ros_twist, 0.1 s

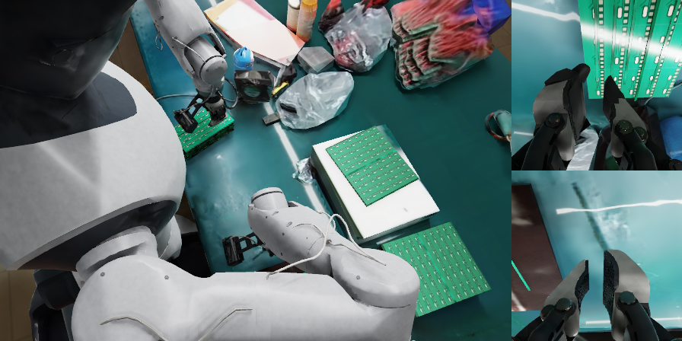R 253 -139 50, -1 0 -100, 22 98 0, 11. L 293 268 118, 1 0 -100, -16 99 0, 10. Camera 105 -336 968, 22 40 -89, 88 -48 0

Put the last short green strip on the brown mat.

right_twist: {linear: {x: 0.035, y: 0.126, z: -0.004}, angular: {x: 0.01, y: -0.06, z: 0.72}}
right_gripper: {position: 0.011}
left_twist: {linear: {x: 0.000, y: 0.000, z: 0.000}, angular: {x: 0.00, y: 0.00, z: 0.00}}
left_gripper: {position: 0.011}
